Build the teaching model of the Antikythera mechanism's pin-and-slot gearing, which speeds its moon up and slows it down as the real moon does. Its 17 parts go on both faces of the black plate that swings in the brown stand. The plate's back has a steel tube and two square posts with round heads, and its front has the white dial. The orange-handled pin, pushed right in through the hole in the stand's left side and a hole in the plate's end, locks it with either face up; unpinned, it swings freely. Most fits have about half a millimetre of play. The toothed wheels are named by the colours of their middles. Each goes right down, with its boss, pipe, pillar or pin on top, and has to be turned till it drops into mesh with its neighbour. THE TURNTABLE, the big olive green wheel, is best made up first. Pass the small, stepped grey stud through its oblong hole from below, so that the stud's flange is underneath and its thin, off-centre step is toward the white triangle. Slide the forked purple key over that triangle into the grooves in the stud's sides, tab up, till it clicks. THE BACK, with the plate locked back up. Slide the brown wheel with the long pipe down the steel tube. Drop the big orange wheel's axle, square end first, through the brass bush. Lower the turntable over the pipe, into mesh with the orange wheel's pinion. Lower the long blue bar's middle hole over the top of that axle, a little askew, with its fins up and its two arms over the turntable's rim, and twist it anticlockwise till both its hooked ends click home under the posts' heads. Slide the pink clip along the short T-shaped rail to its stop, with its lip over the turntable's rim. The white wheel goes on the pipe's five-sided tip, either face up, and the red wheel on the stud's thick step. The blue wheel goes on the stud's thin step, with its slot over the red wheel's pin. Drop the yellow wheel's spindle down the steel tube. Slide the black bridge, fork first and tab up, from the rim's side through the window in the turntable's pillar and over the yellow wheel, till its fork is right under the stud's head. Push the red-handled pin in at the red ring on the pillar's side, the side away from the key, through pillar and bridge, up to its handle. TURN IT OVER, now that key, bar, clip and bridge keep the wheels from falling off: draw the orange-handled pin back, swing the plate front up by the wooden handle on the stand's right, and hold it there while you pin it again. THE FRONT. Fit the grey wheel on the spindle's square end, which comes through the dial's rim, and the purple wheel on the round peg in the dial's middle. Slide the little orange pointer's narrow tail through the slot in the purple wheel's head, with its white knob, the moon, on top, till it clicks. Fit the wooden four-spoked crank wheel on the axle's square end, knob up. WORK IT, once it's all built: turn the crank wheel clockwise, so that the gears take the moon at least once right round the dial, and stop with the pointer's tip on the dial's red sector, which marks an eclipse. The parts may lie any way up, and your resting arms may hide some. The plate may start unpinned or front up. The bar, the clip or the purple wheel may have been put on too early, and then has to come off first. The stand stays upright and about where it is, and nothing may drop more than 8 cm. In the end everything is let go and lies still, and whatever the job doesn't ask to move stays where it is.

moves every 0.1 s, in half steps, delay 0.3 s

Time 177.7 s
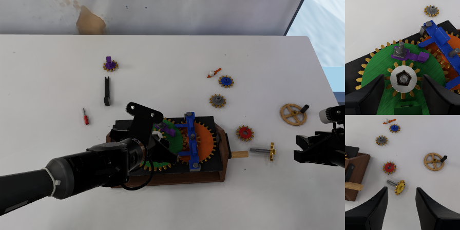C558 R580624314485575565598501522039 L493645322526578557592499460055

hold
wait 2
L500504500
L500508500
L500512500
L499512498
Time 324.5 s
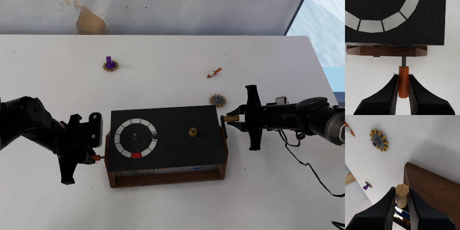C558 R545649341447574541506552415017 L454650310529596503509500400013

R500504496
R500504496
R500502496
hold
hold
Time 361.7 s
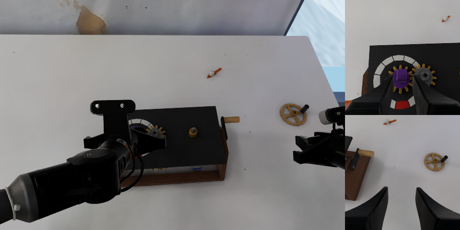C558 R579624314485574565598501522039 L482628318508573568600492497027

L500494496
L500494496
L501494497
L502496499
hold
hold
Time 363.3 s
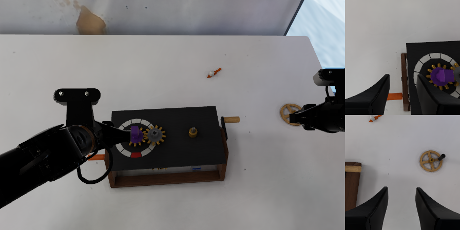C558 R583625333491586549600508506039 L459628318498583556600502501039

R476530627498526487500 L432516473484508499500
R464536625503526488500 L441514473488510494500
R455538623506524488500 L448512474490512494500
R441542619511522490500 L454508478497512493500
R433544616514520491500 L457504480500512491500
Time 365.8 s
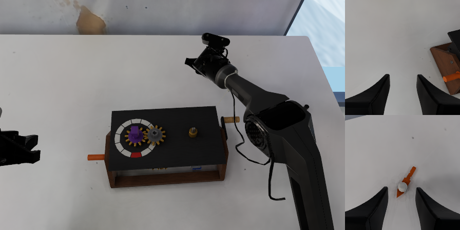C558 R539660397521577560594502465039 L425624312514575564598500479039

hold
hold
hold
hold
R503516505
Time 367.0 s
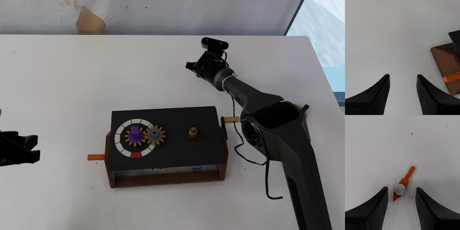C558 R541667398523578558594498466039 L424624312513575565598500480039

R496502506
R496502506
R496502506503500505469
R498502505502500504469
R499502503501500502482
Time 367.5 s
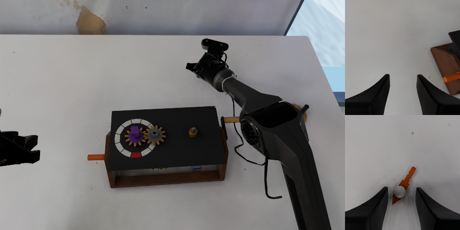C558 R540668399523577559594499466039 L424624312513575565598500480039

R500502500501500502494
R500502500501500502494
R499502498500500500494
R503486496
R503468496
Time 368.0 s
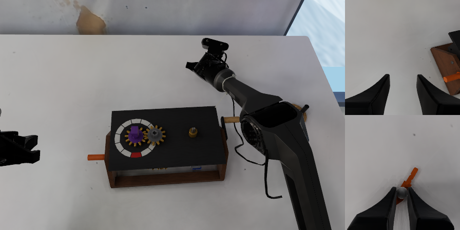C558 R540668400521577561594501466015 L424624312513575565598500480039

R503452496
R503438496
R503446496
R503464496
R501480497
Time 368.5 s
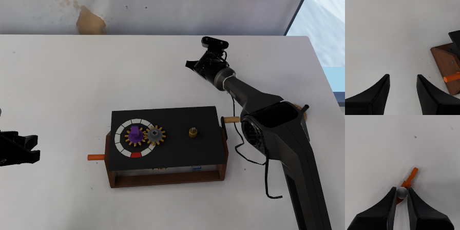C558 R540664400521577561594501467015 L424624312513575565598500480039

R501486497
R501486497
R503486496
R501488497
R499488498
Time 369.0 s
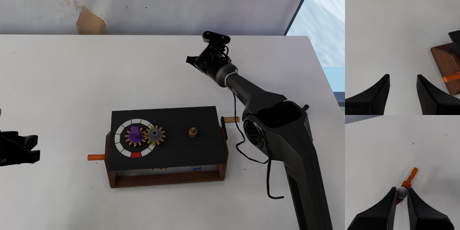C558 R540661400521577560594500466015 L424624312513575565598500480039

R500492500
hold
hold
hold
hold
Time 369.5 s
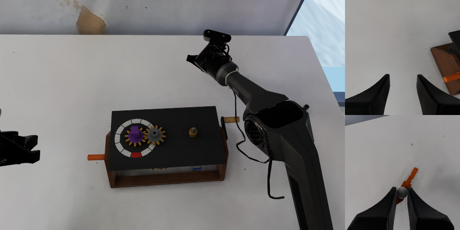C558 R540660399522577560594500466015 L424624312513575565598500480039

R471462485504494503490
R442422470510488506490
R416396454512482507490
R398392444514480507490
R395408433512478506490
R400422424509478505490
R406434414506478504490
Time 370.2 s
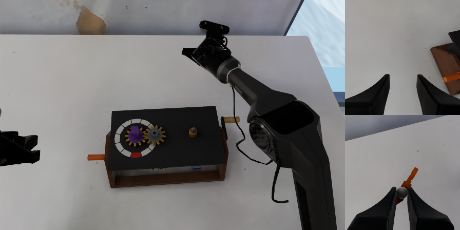C558 R530643394514573567596506473015 L424624312513575565598500480039

R410438408505476502490
R415446401505476502490
R417450395504476500490
R420460387504474500490
R423466384504474498490
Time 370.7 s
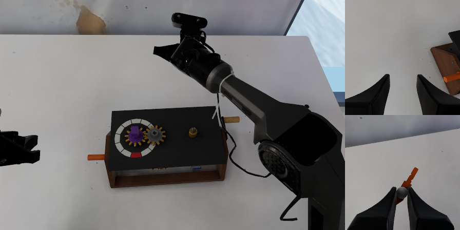C558 R509626377499569572599512491015 L424624312513575565598500480039

R430476376501472497490
R435482372501472497490
R444492367500470496490
R449500365499470494490
R457512363498468492490
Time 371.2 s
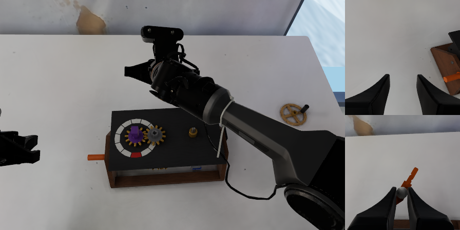C558 R493617352484568572599513510015 L424624312513575565598500480039

R461522361498468490490
R471536361496468486490
R478546364495468485490
R487558380496472482490
R492564395498476481490
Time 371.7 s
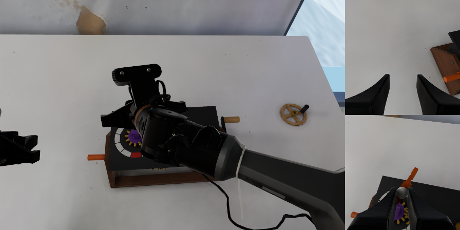C558 R483617323470570565594509533015 L424624312513575565598500480039

R499564438499484483490
R503560474498490487490
R503548496500494491490
R496542502501494493490
R495532503500496496490
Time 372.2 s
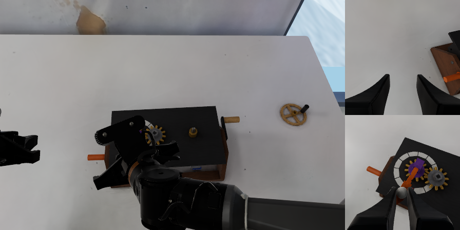C558 R482627304469575558588501547015 L424624312513575565598500480039

R496526502
R496520502
R496520502
R496520502
R496520502
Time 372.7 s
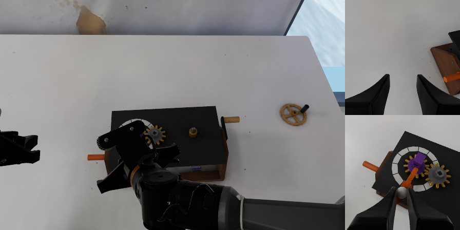C558 R482630304469576557588500548015 L424624312513575565598500480039

R497516499
R500510500
R500504500
hold
hold
hold
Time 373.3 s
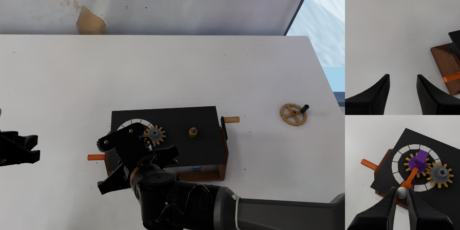C558 R482632304469576557587499549015 L424624312513575565598500480039

R498498505
R496496511498498501490
R496494511
R495494509
R494492507
R492494506
R492494506
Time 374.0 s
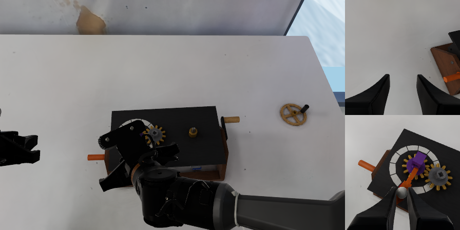C558 R482633306470576557587498549015 L424624312513575565598500480039

R494496507
R494498507
R496496511
R496494515
R498492514
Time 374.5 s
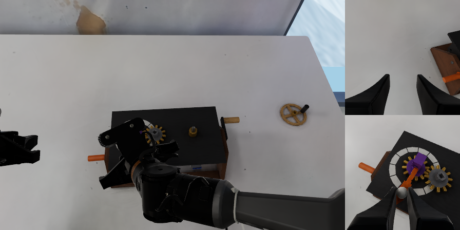C558 R482633307469577556587499549015 L424624312513575565598500480039

R498492514
R498492514
R500492513
R500492513
R500492513
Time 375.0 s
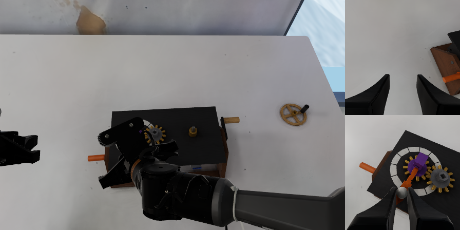C558 R481633307469577555587500550015 L424624312513575565598500480039

R500492513
R500492513
R502494513
R502494513
R502494513
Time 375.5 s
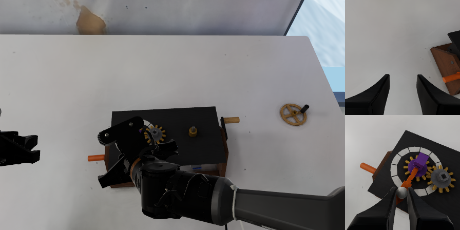C558 R481633307468578555587501549015 L424624312513575565598500480039

R502494513
R502494513
R502494513
R502494513
R502494513
R502494513
R501494506
R502494499
R502494499
R501494493
R501494488
R502494486
R503494488
R504496489
R504496489
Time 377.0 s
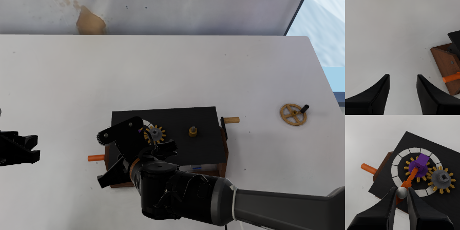C558 R481632307468577555587500550015 L424624312513575565598500480039

R504496489
R504496489
R504496489
R504496489
R501496488
R502496490
R502496495
R501498497
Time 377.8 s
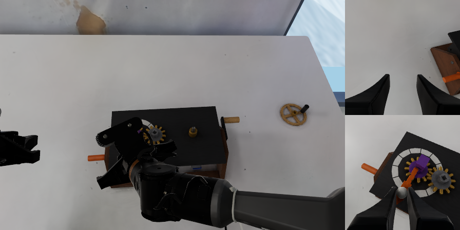C558 R481632306468577556587500550015 L424624312513575565598500480039

hold
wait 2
R502502504502504499490
R502500508502506499490
R502502510
R500504509
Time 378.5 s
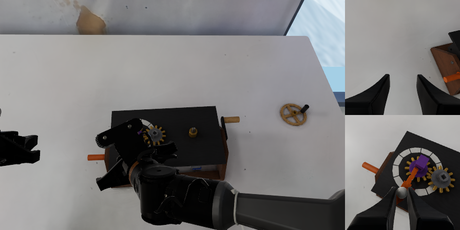C558 R481631306468576557587500549015 L424624312513575565598500480039

R497504508
R495506509
R496504515
R498504519
R498502519
R498504514
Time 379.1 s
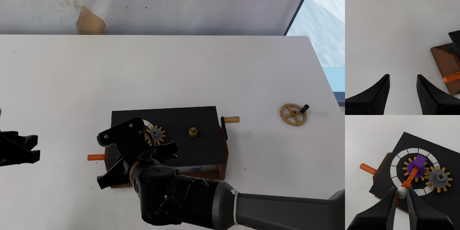C558 R481631307469576557588500547015 L424624312513575565598500480039

R497504512
R496502511
R496502511
R496502511
R497502508
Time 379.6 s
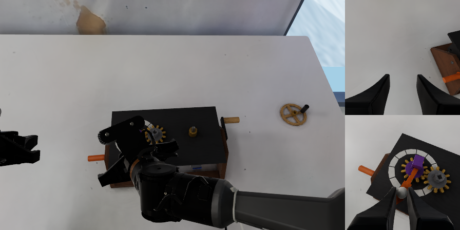C558 R482631308470576558588499547015 L424624312513575565598500480039

R497502504
hold
hold
hold
hold
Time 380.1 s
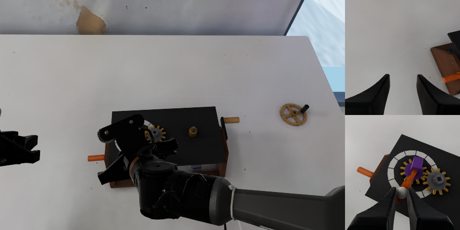C558 R481632309470576558588499547015 L424624312513575565598500480039

hold
hold
hold
hold
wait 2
R501502502
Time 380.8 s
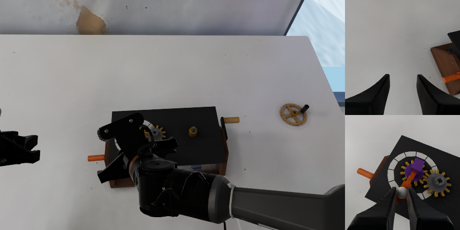C558 R481632309470576558588500547015 L424624312513575565598500480039

R502502508
R502502514
R502502519
R502502514
R502500514
R502500519
R502500519
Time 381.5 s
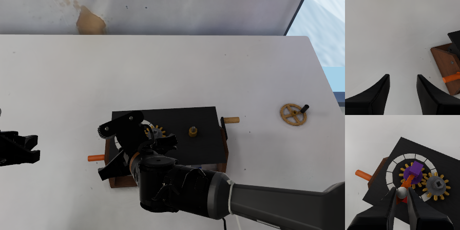C558 R481632311470576558588499548015 L424624312513575565598500480039

R504500522
R503500525
R503500525
R504500522
R503500516
